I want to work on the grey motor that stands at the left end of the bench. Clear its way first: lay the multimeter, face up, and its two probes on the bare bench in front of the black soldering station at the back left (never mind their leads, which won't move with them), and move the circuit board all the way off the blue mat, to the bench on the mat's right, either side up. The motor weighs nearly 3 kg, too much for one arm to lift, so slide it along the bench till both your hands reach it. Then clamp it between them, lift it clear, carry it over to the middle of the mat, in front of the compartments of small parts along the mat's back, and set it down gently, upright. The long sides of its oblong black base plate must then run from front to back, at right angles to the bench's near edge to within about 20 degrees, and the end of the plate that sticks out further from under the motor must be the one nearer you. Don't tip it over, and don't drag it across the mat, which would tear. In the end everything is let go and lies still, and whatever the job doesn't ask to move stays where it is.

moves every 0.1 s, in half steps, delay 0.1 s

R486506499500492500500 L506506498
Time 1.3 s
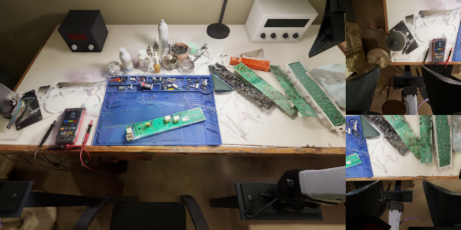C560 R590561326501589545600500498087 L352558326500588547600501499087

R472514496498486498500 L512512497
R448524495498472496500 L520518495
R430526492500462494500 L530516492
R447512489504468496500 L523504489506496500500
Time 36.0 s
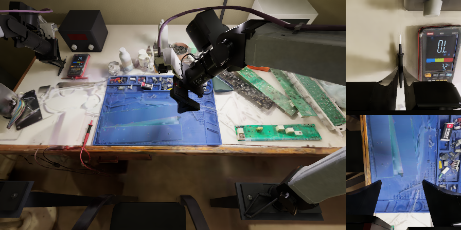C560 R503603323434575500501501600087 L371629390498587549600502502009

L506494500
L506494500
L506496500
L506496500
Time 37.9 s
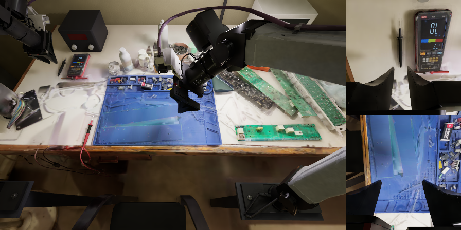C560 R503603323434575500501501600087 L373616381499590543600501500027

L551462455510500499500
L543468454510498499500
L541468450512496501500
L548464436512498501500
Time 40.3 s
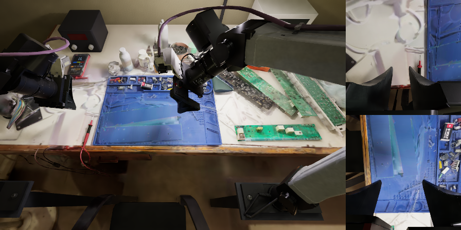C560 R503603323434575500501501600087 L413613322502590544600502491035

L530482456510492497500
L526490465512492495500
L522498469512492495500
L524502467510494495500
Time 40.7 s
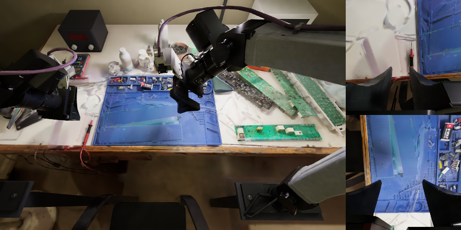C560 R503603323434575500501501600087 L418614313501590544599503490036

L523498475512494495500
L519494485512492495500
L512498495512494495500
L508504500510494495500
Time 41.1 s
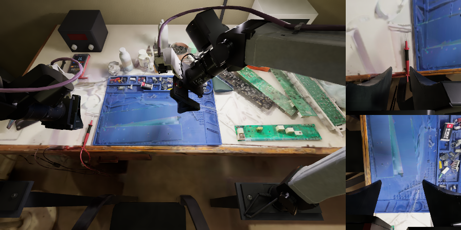C560 R503603323434575500501501600087 L421616308502589545599503490036

L504506502510496497500
L506506500508496496500
L506508500508496498500
L506510500508498498500
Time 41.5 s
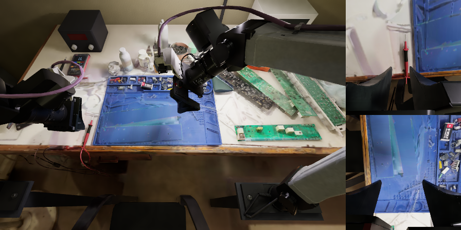C560 R503603323434575500501501600087 L421619308502589546600502492036

L506510500508498498500
L502506500506498500500
L504500502506498500500
L504498502508498500500
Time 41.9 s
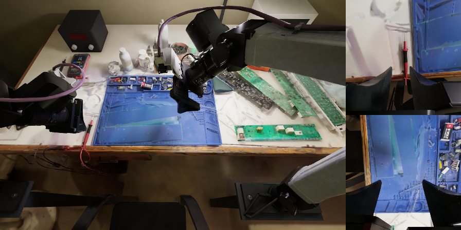C560 R503603323434575500501501600087 L421620307503589546600501492036

L504498502508498500500
L504496504508498498500
L504496504508498498500
L504496504506498498500
L504496502506498498500
L504496504506498498500
L504496504506498498500
L504496504506498498500
L504496502506498498500
L504496502506498500500
L502496502506498500500
L502496502506498500500
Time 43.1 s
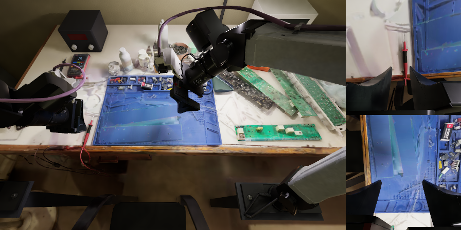C560 R503603323434575500501501600087 L422620307503589546600501492036

L504510500506498500500
L506522498506498500500
L506532496
L502530496
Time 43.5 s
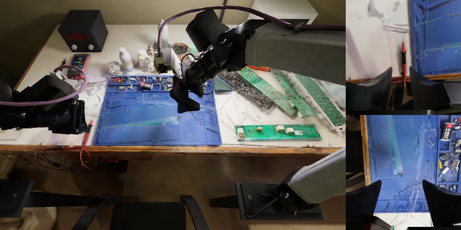C560 R503603323434575500501501600087 L422622307503588547600501492036

L502524498504496500500
L504516498504496500500
L504514498504496500500
L504514498506496500500
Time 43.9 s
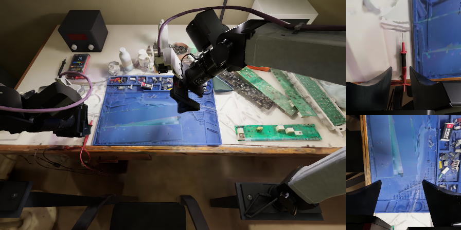C560 R503603323434575500501501600087 L423627307502588547600501493036

L504516498506496500500
L504516498
L502512500
L502506500
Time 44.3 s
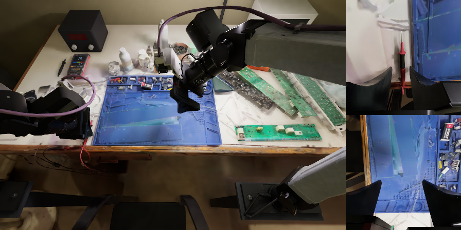C560 R503603323434575500501501600087 L423629306502588547600501494036

hold
L500502502504500500464
L500502502504500500464
L500502500504500502484
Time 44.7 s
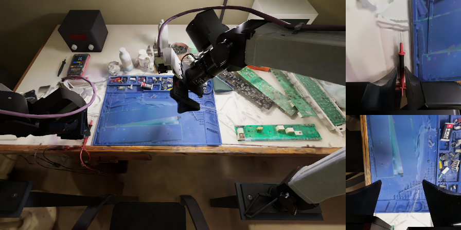C560 R503603323434575500501501600087 L423630306502588547600501494013

L498502500504500502491
L498502500504500502491
L498502500504500502491
hold
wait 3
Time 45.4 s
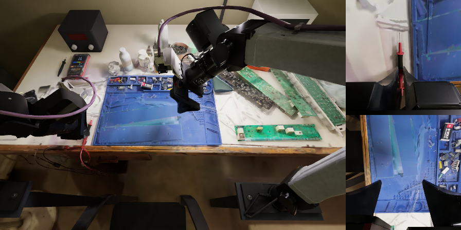C560 R503603323434575500501501600087 L424630307502588548600501494010

hold
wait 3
L498482500
L498462500
L500428506
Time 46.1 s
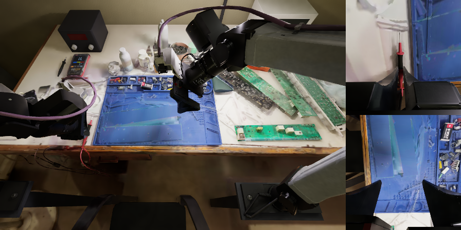C560 R503603323434575500501501600087 L423630306500588548600503494010

L511394517502498492491
L523382555509498484491
L519386585511498481491
L501422598507500486491
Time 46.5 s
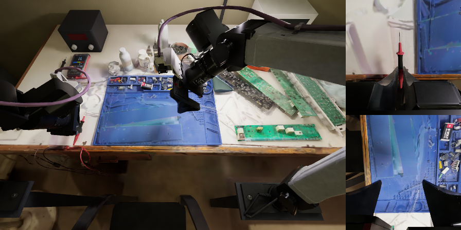C560 R503603323434575500501501600087 L421620308497588547600506496010

L493448596503504490491
L495468590500506494491
L505478564498508494491
L504478566498508494491
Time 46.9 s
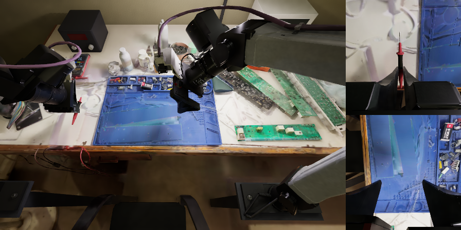C560 R503603323434575500501501600087 L417615322496587549600505500010

L504476578500508492491
L501476596503506490491
L502476570502506492491
L502476568502506492491
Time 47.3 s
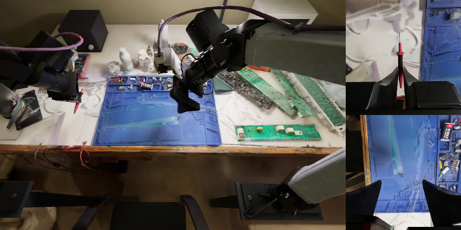C560 R503603323434575500501501600087 L415616333496588548600505500010

L504474578503506490491
L497476598503504490491
L500476574502506492491
L502476574502506492491
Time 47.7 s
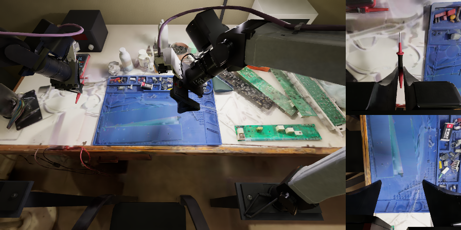C560 R503603323434575500501501600087 L413616344495588547600505501010

L502474582503506490491
L493476596502504492491
L492478570502504492491
L496478570502506492491
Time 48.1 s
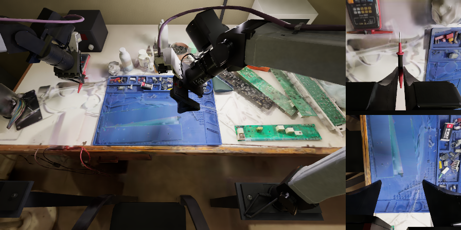C560 R503603323434575500501501600087 L411616356495588547600504502010

L498476580502506492491
L491476596502504492491
L490480572502504492491
L492478572502504492491
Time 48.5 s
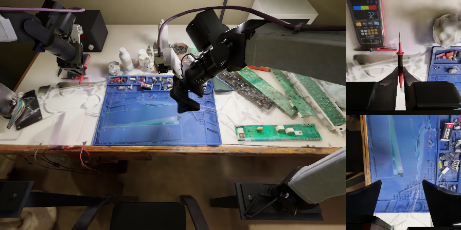C560 R503603323434575500501501600087 L409617367495588547600504502010

L494476580504506492491
L491478596504504492491
L488482569502504494491
L490500566504504492491
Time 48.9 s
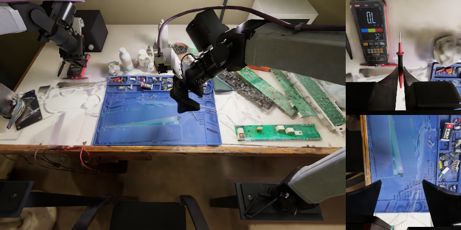C560 R503603323434575500501501600087 L407617378495588547600504503010

L492514566504504492491
L495512558504504492491
L494526544502504492491
L498526532504506492491
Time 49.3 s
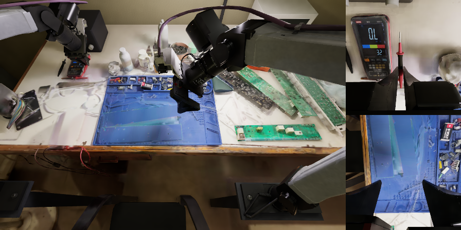C560 R503603323434575500501501600087 L405623386495589546600504503010

L503514526504506492491
L499520512500504494491
L498528506498504494491
L496526504498504496491
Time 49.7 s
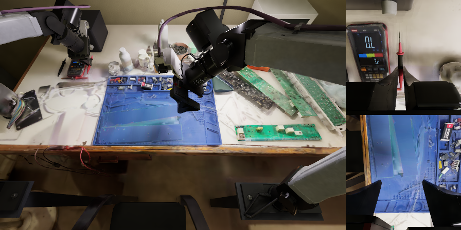C560 R503603323434575500501501600087 L406626389496587549600503503010

L496524502496504496491
L496522504498504496491
L496520504498504494491
L496520502496504496491
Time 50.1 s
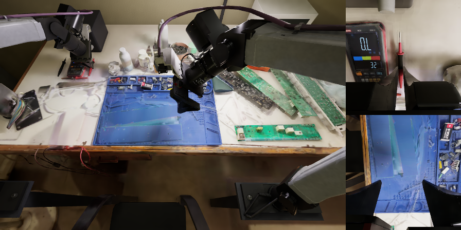C560 R503603323434575500501501600087 L406630389497587550600503502010

L494518496494502496491
L494518496494502496491
L494518496494502496491
L494518496494502496491
L492508496494502496491
L492496496492502496491
L494498496494502496491
L494496500496502496491
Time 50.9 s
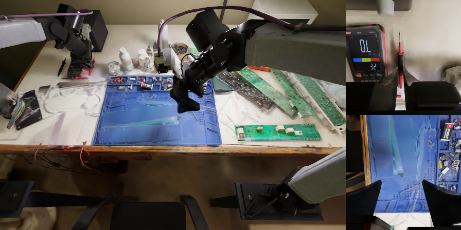C560 R503603323434575500501501600087 L406630390497586550600503502010

L496496502496502496491
L496496500496502496491
L496496502496502494491
L496496502496502496491
L496496502496502496491
L496496502496502494491
L496496502496502494491
L496496502496502494491
L496496502496502496491
L496496502496502496491
L496496502496502494491
L496496502496502494518
L496496502496502494518
L496496502496502494515
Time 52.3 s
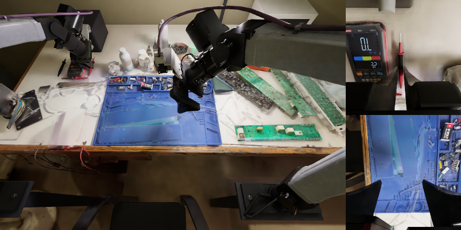C560 R503603323434575500501501600087 L405630389496587549600503502019

L502496502498504494500
L502496502498504494500
L504496502498504494500
L504496502498504496500
L504476502498504496500
L504456502498504494500
L506426508502504494500
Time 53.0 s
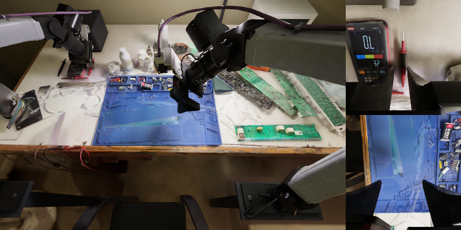C560 R503603323434575500501501600087 L404630388495588547600504502027

L507400518506502492500
L499388516508504492500
L493388510510506493500
L467396482510516493506
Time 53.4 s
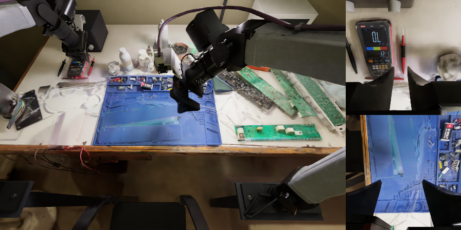C560 R503603323434575500501501600087 L404618387496589545600504502027

L446384465512522493506
L425364444515530491508
L419356438519534489505
L420370430517538491508
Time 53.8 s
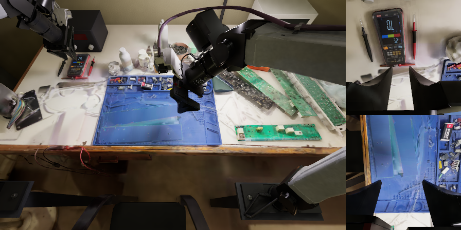C560 R503603323434575500501501600087 L394608379500590544600503494036

L422386426514540493506
L436404432512540493508
L445416439510536493505
L455422443510534493500
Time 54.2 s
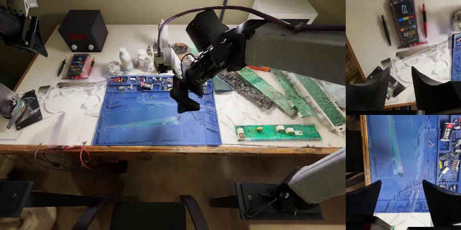C560 R503603323434575500501501600087 L380594367509588547598501480046

L474438461510528495500
L470440460512526495505
L465442452510528495505
L449438441510528493500
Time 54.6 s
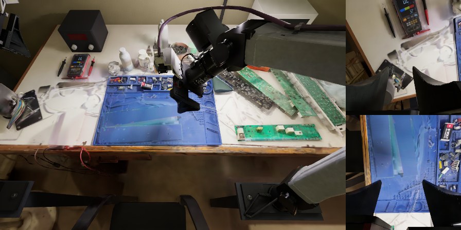C560 R503603323434575500501501600087 L373588360515588545595500469050

L466440460514524493500
L468448460516526493500
L465458450512528495500
L449460439510528495500
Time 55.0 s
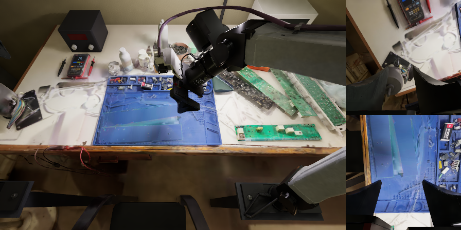C560 R503603323434575500501501600087 L365584353520587544592498461051

L466458458514524495500
L468462460516524495500
L465472452514526493500
L449476443514526495500
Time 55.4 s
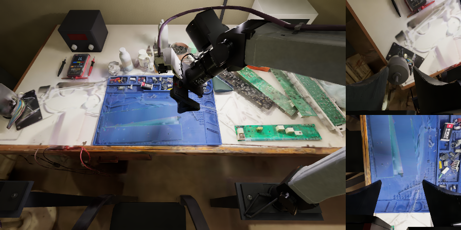C560 R503603323434575500501501600087 L356582345525587543589497454051

L468472460516524495500
L470474462518526495500
L466480456516526495500
L451486447516526495500
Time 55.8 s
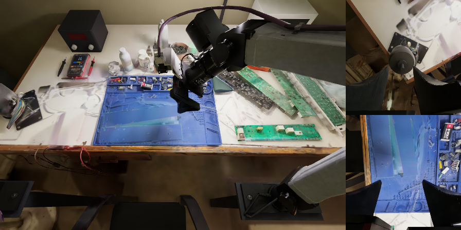C560 R503603323434575500501501600087 L347583337530587540585495448051

L470480466518524497500
L470480468520526499500
L466482462520526497500
L450486453520526497500
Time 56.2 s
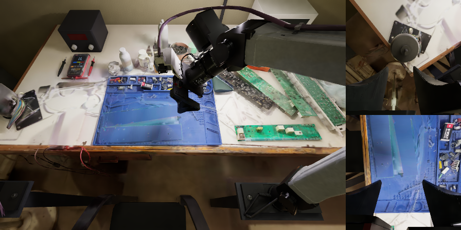C560 R503603323434575500501501600087 L339585329534586538581493442051

L468484470520524499500
L471502478522526499500
L469520478520528497500
L463532472516526495500
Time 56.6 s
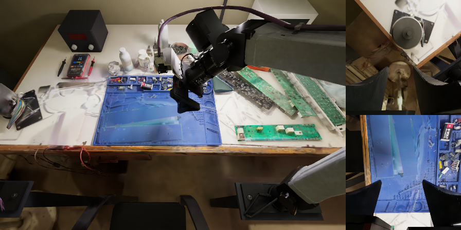C560 R503603323434575500501501600087 L331586321537584538576496435051

L477548487518526493500
L492562498518524493500
L502554506518520493500
L505556510518518493500
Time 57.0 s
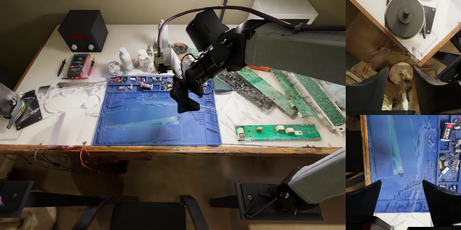C560 R503603323434575500501501600087 L326597316544583535569495427051

L507554514518516493500
L509554513517514491500
L507530510512508493500
L511518517514506493500
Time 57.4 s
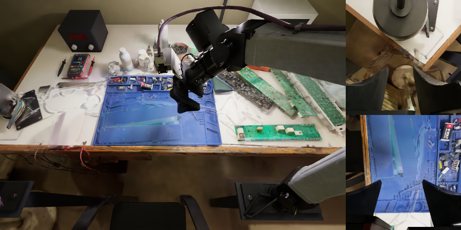C560 R503603323434575500501501600087 L327608316548581534562495422051

L515512523516504493500
L521516523515504491500
L523512521513504491500
L523504521513502491500
